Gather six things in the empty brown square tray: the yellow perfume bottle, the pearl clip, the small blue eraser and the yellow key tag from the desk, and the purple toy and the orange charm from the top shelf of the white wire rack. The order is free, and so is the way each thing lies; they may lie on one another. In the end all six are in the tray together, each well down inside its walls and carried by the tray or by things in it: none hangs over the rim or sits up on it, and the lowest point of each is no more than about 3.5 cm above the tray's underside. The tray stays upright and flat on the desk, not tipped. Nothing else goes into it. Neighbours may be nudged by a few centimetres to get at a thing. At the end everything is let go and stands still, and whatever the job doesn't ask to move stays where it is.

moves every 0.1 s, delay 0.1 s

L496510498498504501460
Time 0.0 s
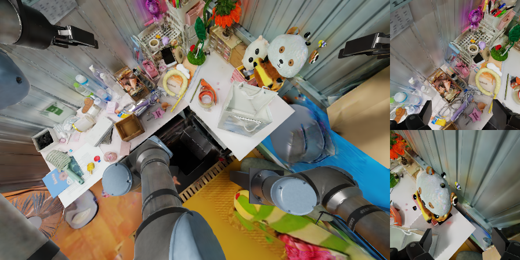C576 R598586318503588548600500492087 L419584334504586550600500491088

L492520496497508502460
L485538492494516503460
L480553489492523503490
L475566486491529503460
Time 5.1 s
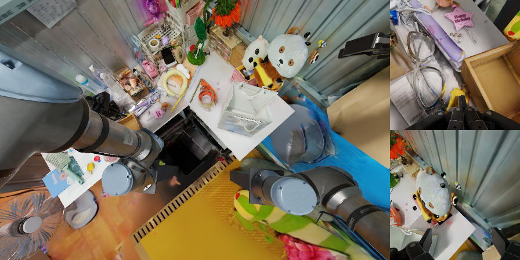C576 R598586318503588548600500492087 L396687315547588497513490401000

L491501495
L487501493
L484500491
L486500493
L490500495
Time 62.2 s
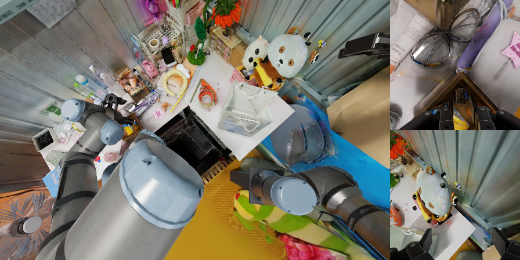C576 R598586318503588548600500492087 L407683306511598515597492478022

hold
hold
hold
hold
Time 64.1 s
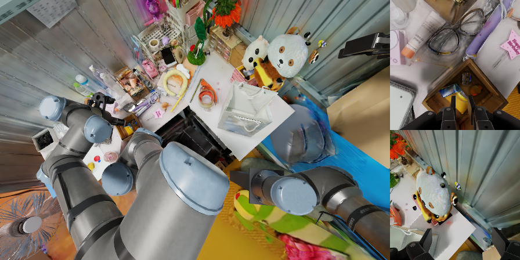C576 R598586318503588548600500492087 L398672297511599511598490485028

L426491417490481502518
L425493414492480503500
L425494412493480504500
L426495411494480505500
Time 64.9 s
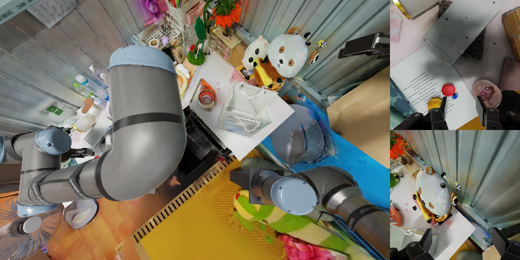C576 R598586318503588548600500492087 L363668257503600501598497518046

L470499461498491503500
L481499476499495502500
L490500487
L495500493
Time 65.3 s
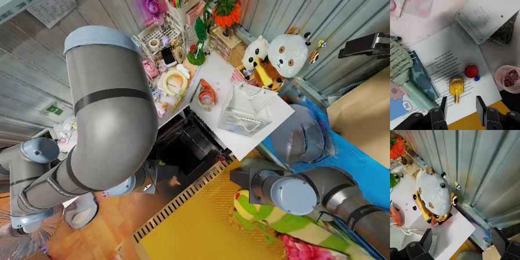C576 R598586318503588548600500492087 L356668248500600500597500525046

L498500497
hold
hold
hold
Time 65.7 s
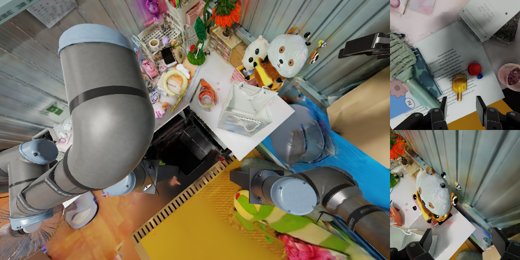C576 R598586318503588548600500492087 L355668248500600500597500525046

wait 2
L500513500
L500526500
L501543500
L501556501
L501555501
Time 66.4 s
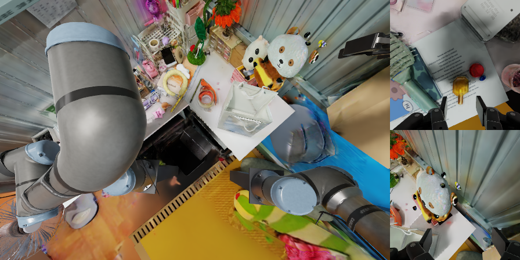C576 R598586318503588548600500492087 L355675247500600500597500525046

L502550501
L502540501
L502531501
L502520501
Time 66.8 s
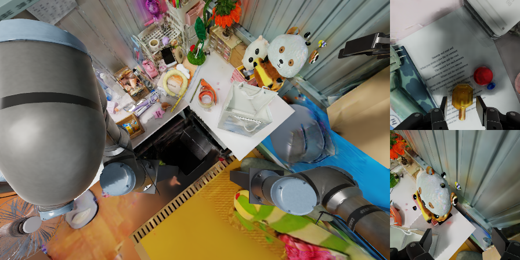C576 R598586318503588548600500492087 L355686247500600500597500525046

L502512501
L501507501500500500460
L501504500500500500460
L501502500500500500460
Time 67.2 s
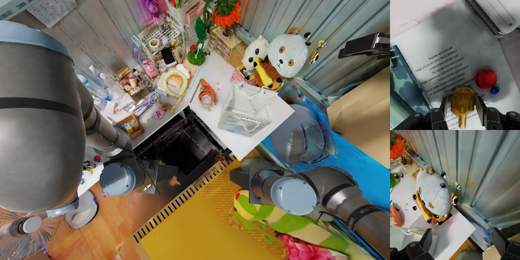C576 R598586318503588548600500492087 L355689248500600500597500525046

hold
L501501500500500500461
L501501501500500499466
L501500501500500499466
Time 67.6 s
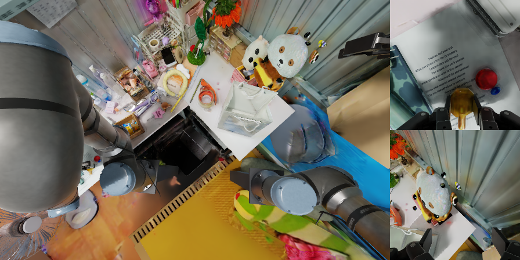C576 R598586318503588548600500492087 L355689248500600500597500525035

L501491500500500499466
L500481499
L505466506
L508453513499502500490
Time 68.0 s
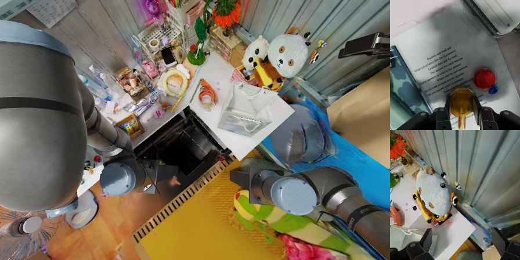C576 R598586318503588548600500492087 L356687248501600500597499525035

L522449532499505499490
L534448548498508498490
L548456562498509498490
L558465571498511498490
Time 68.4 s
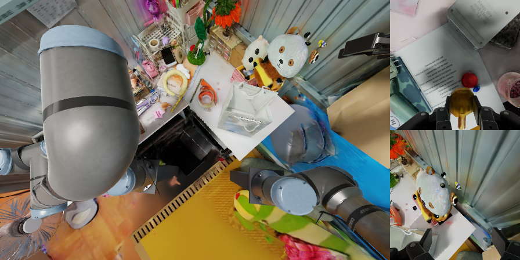C576 R598586318503588548600500492087 L361675256502600499598498521035

L566478574499511499490
L571488575499511500490
L574496575500511501490
L577502574501510501490
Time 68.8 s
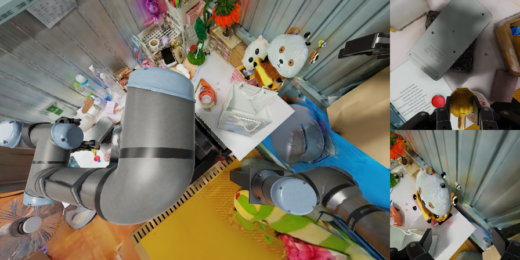C576 R598586318503588548600500492087 L376670275502600498599498512035

L574505570502509501490
L570506565502509502490
L557505553502507502490
L547504542501506501490
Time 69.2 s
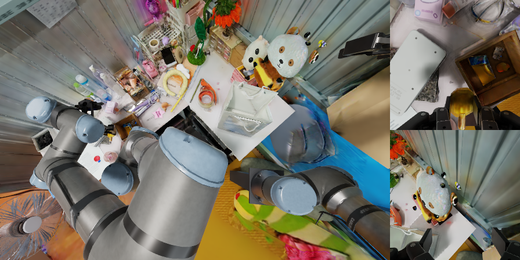C576 R598586318503588548600500492087 L393671291501600499600499504035

L532503528501504501490
L519501517
L510500509
L504499505
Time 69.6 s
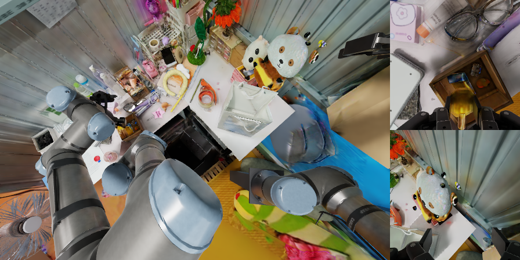C576 R598586318503588548600500492087 L401672298500600499600500501035

L502499503
L501499502
L500498501
hold
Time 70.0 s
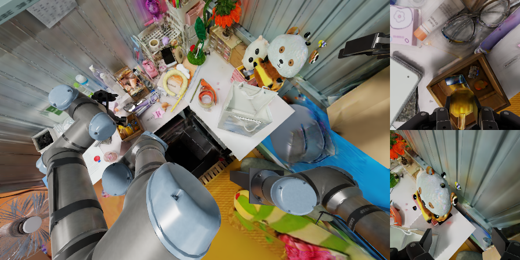C576 R598586318503588548600500492087 L401672298500600500600500501035

hold
hold
hold
hold
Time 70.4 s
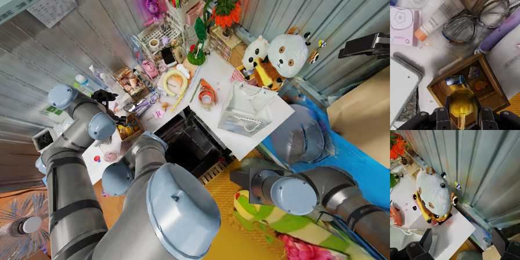C576 R598586318503588548600500492087 L401672298500600500600500501035

hold
L499511499
L499522499
L500530499
L500535499
L501532499
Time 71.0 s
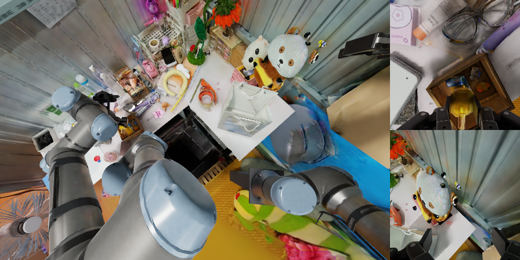C576 R598586318503588548600500492087 L401677298500600500600500501035

L501529500
L501521500500500500514
L501514500500500500506
L501508500500500500506
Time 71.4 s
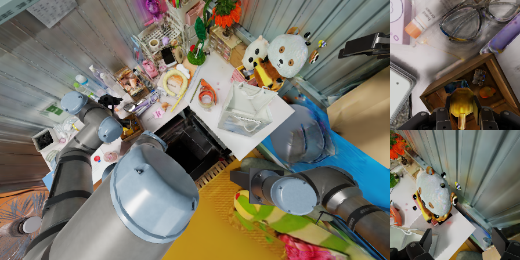C576 R598586318503588548600500492087 L401683298500600500600500501035

L501505500500500500506
L501503499500500500506
L501502499
hold
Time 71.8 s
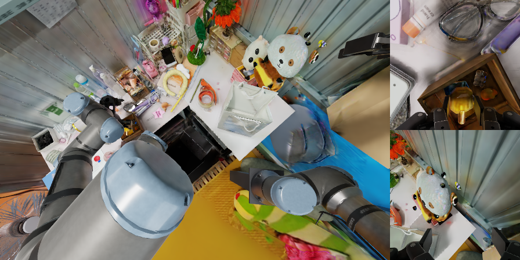C576 R598586318503588548600500492087 L401684298500600500600500501041

hold
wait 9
L499485500
L499472499
L507457513500502499500
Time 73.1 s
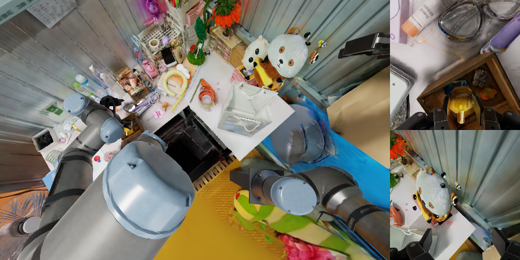C576 R598586318503588548600500492087 L401682298500600500600500501041

L514447526501503499500
L526444548503506498508
L536444565504508497508
L543447578505510497508
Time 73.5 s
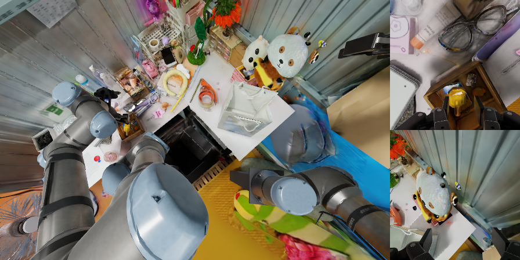C576 R598586318503588548600500492087 L404670306501600502600499498041

L547450586506510497508
L550452590506511497505
L551453592506511497500
L552454593506511497500
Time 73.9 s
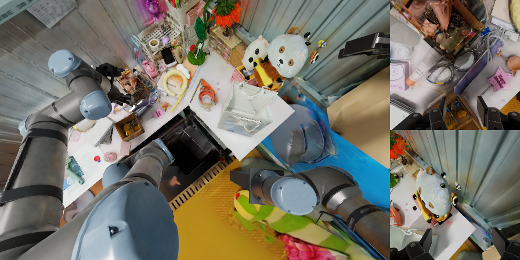C576 R598586318503588548600500492087 L414657327503600506599497489049

L552455594506511497500
L552455594506511497500
L552455594507511497500
L552456594507511497500
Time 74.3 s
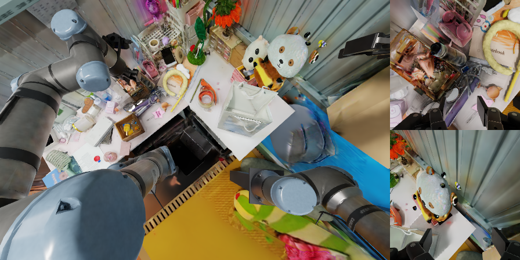C576 R598586318503588548600500492087 L426646349506599511598496480049

L552457594507511497500
L553462596506511497500
L554468597506511496500
L553477593506511496500
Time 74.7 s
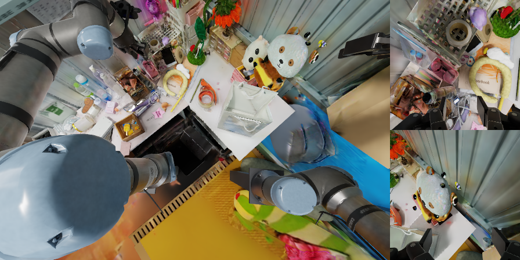C576 R598586318503588548600500492087 L438636372510598516595495471049

L551486590505510495500
L543492574504508496500
L536497561504506496500
L525499541502504497500
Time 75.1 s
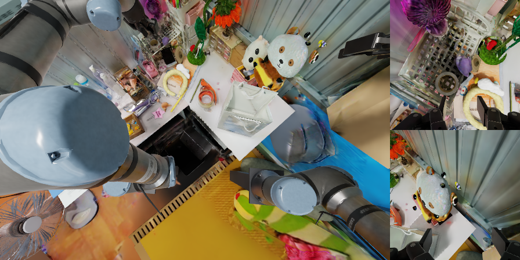C576 R598586318503588548600500492087 L449632393515597520593493463049

L516501525502503498500
L509501513
L505501506
L503501503
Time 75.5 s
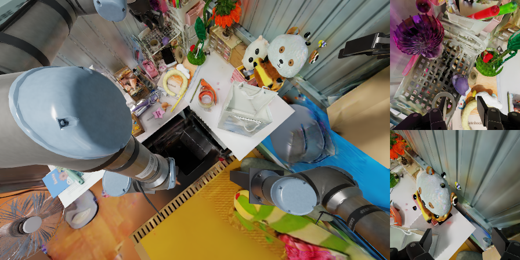C576 R598586318503588548600500492087 L452631399517596521592492461049

L502502502
L501502501
hold
hold
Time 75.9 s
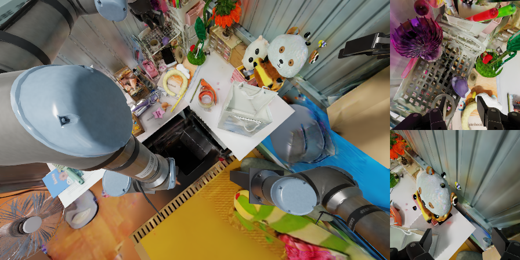C576 R598586318503588548600500492087 L453632399517596521591492460049

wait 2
L503514502499499500500
L506529505499498500500
L508543508
L510552511500497500500
L509550510
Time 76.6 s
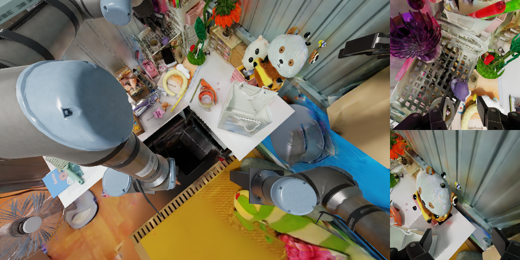C576 R598586318503588548600500492087 L454639401517596521592492462049

L508545509
L506536507
L504529506
L503519504
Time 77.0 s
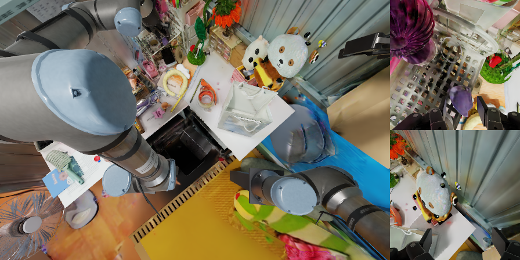C576 R598586318503588548600500492087 L456649403517596521592492463049

L502512502
L501506501500500500460
L500503500500500500460
L500502500500500500460
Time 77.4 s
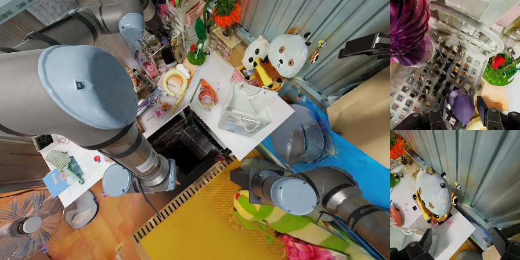C576 R598586318503588548600500492087 L457652404517596521592492463049

hold
L500501500500500500460
L500500500500500500463
L500500500500500500463
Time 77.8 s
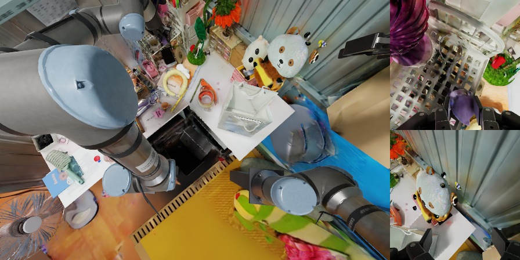C576 R598586318503588548600500492087 L457652404517596521592492463038

L495500505500500500463
L491500510
L489493513
L488486514
L493472505499500500490
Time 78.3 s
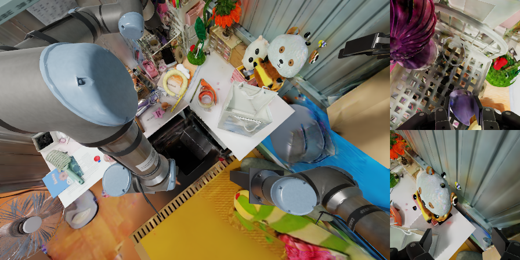C576 R598586318503588548600500492087 L455652406517596521592492463038

L499460496
L504461470497504502490
L508463447497507503490
L507477424495510504490
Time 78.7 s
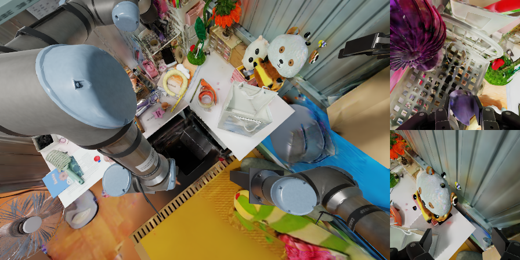C576 R598586318503588548600500492087 L455644403517597519592492462038

L506490407493512504490
L494503399492513503490
L484512396492514502490
L470519397491514501490
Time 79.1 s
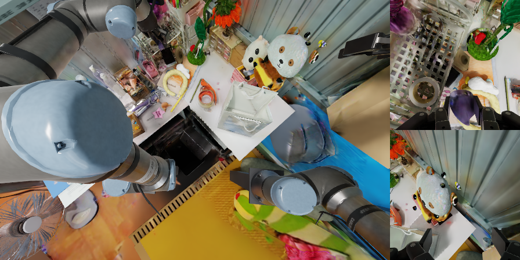C576 R598586318503588548600500492087 L455642381515598512588492453038

L461524400491514501490
L454528403491514500490
L451529405491514499490
L449531406491513499490
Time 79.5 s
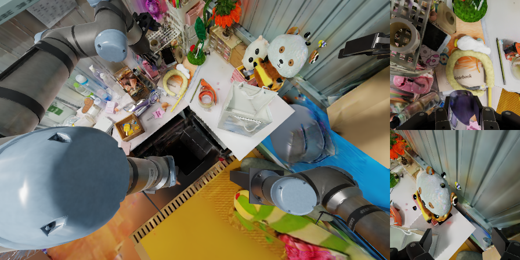C576 R598586318503588548600500492087 L446648357516599502582488443038

L448531407491513498490
L447532408491513498490
L447532408491514498490
L447533408491514497490
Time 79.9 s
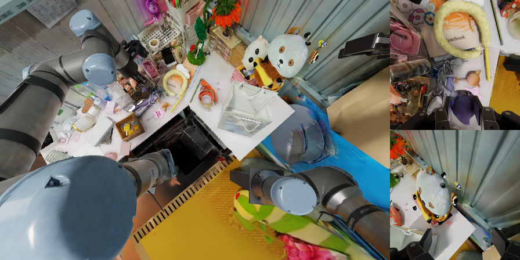C576 R598586318503588548600500492087 L433656334517598493575483436038

L447533408491514497490
L449532413491513497490
L452530418492512497490
L461525433493510497490
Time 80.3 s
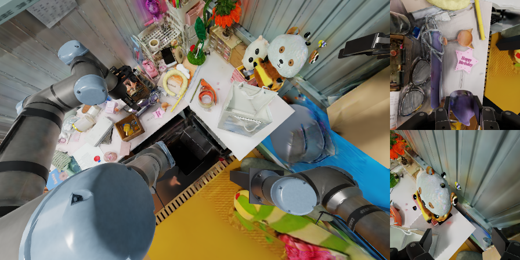C576 R598586318503588548600500492087 L420664313518597483566476429038

L469520446495508498490
L479513464497505498490
L487507478498503499490
L493503488
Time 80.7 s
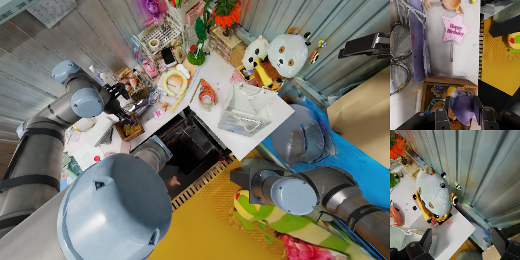C576 R598586318503588548600500492087 L413669301518596478561472426038

L497501494
L498500497
hold
hold
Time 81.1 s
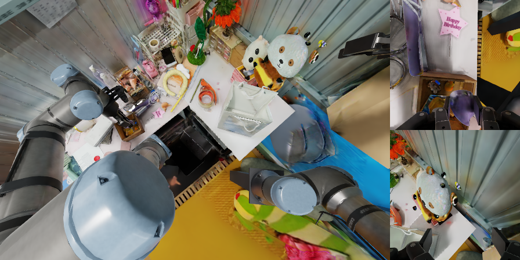C576 R598586318503588548600500492087 L412669299518596478561471426038

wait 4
L501510501
L501520501
L501528501
L501533500
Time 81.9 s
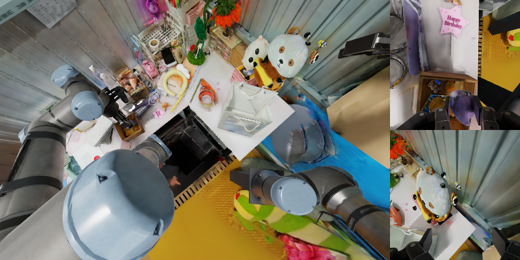C576 R598586318503588548600500492087 L412672299518596478561471426038

L501531500
L501527500
L501519500500501500514
L501512500500501500506
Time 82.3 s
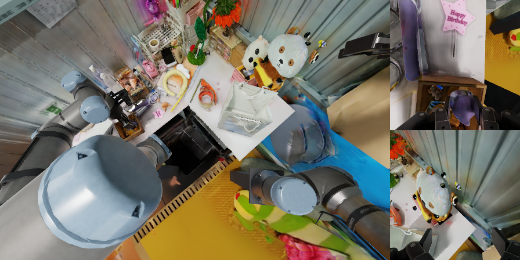C576 R598586318503588548600500492087 L412679299518596478561471426038

L501507500500501500506
L500504500500500500506
L500502500500500500506
L500501500500500500495
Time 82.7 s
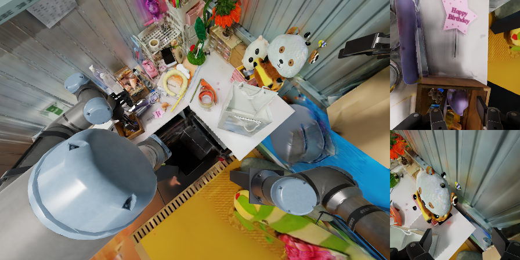C576 R598586318503588548600500492087 L412680299518596478561471426043

hold
hold
hold
hold
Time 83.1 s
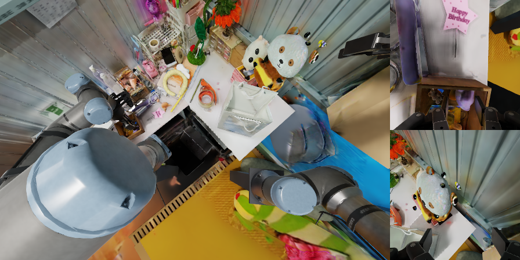C576 R598586318503588548600500492087 L412680299518596478561471426043

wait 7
L500489501
L499479500
L493464500506500505500
L487453499511500509500
L481451498515500513518
L478452497518500515518
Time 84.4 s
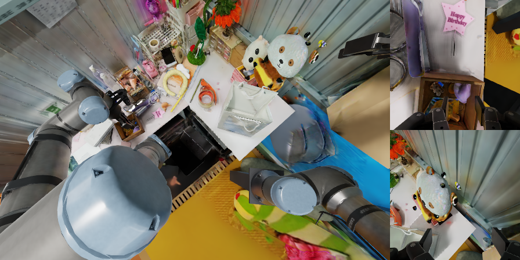C576 R598586318503588548600500492087 L410671299514598483562478424043

L480461497517500514518
L483470496515500512518
L488481497510500508511
L493489498506500505500
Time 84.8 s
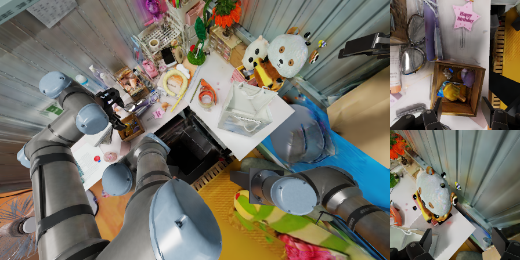C576 R598586318503588548600500492087 L405662299502600497563496422061

L496495499503500502500
L499498499
hold
hold
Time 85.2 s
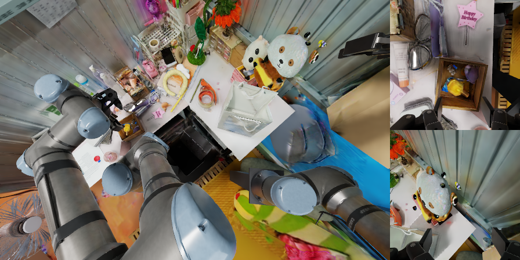C576 R598586318503588548600500492087 L404660298500600500563500422061

hold
hold
hold
hold
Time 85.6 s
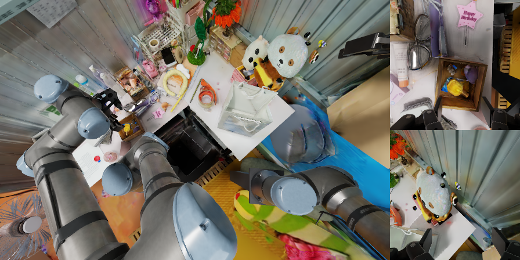C576 R598586318503588548600500492087 L405661298500600500563500422061

hold
hold
hold
hold
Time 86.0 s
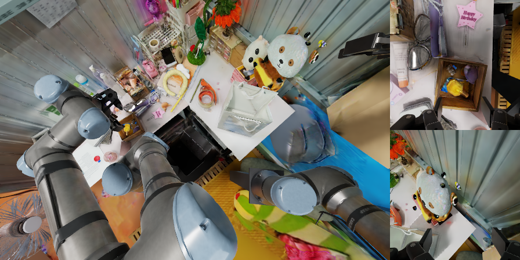C576 R598586318503588548600500492087 L405661298500600500563499422061

hold
hold
hold
hold
